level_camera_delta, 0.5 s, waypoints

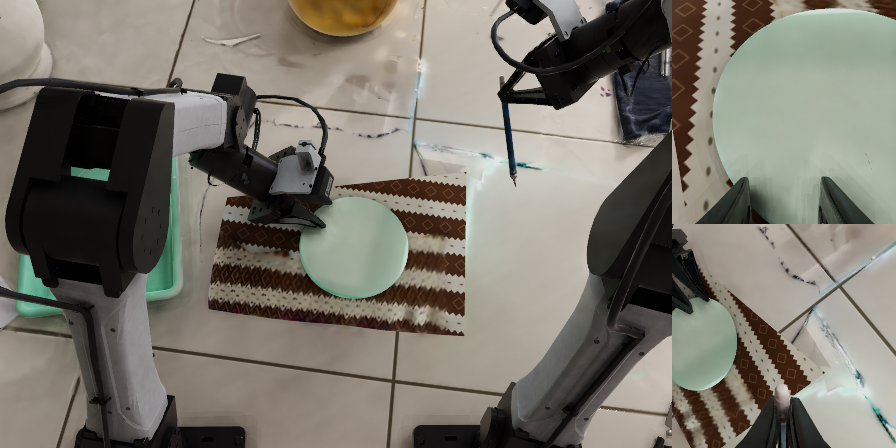R 213 520 393, -55 83 14, 64 31 70, 7. L -14 699 318, 76 63 -17, -24 2 -97, 34. Camera 718, 1 92 39, 100 -1 0

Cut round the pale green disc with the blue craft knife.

R464521493525481533493 L493525497500501506501
